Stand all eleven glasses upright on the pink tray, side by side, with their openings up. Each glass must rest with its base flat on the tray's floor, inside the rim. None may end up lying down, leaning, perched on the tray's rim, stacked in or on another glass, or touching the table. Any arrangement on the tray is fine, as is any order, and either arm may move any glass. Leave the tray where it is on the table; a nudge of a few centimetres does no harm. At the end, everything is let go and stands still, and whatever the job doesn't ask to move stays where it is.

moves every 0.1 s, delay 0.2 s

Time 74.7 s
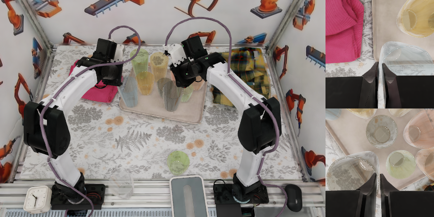C560 R518699396455579542568500573005 L460703396515582556598496479005

R496526499495497499497 L500509507
R496526498495497499497 L500509506
R497524498495498499497 L500508504
R498516497497499500497 L500504502
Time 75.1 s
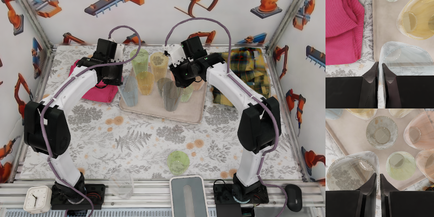C560 R517701396455579541568500574005 L460703398515581557598496479005

R498505499
R498498501
R499496501
R500497500
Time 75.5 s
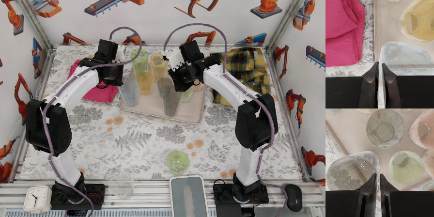C560 R517707395455581537567503574005 L460705398514581556598497480005

R500497500
R500497500
R500498500
R500497500
R500498500
R500498500
R500498500
R500498500500500500516 L500500500500500500515
R500498500500500500516 L500500500500500500515
